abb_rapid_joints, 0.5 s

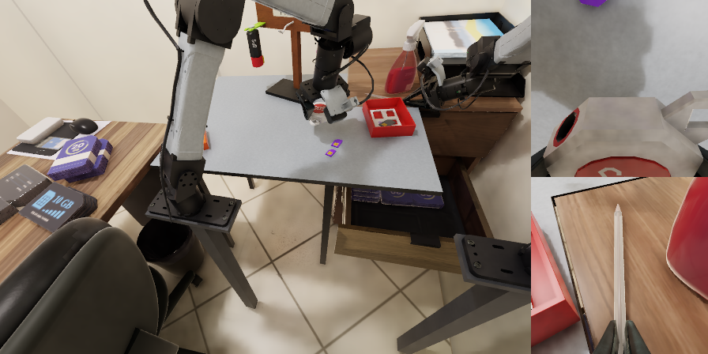R joints 0 139 89 -11 -55 -57, 502 -170 3, 27 82 -51, 95 -31 0, 6. L joints -40 121 93 -58 -13 103, 345 74 58, 19 13 -97, -61 79 -1, 72. Camera -241 4 438, 62 29 -73, 28 -95 -14
T_ROB_R: MoveAbsJ [0.4,139.2,88.6,-11.1,-54.9,-56.7], vmax, fine, tool0;
T_ROB_R: g_MoveTo 6.3;
T_ROB_L: MoveAbsJ [-39.6,121.3,93.3,-58.5,-12.9,103.5], vmax, fine, tool0;
T_ROB_L: g_MoveTo 72.0;

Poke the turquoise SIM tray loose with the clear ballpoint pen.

T_ROB_R: MoveAbsJ [-0.1,127.0,84.8,-18.6,-54.2,-57.7], vmax, fine, tool0;
T_ROB_R: g_MoveTo 0.0;
T_ROB_L: g_MoveTo 30.6;
